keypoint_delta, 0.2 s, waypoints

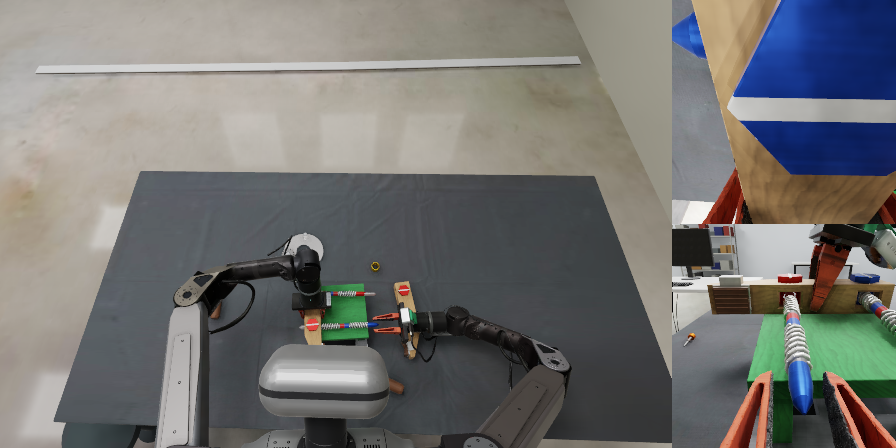R 105 1110 296, -100 0 -4, -4 0 100, 27. L -85 1101 319, 1 96 -26, 100 0 5, 46. Camera 1212, -1 87 50, 100 2 0

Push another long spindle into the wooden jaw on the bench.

R493499500499502504500502495 L501501500456501499544501503
